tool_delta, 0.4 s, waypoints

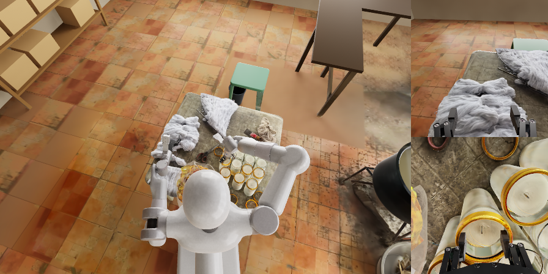R 120 1283 542, -4 100 8, 82 -1 57, 46. L -223 1212 676, 14 24 96, 99 -2 -14, 71. Camera 1454, -1 87 49, 100 1 0

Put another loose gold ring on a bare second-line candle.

R500499500500500500509
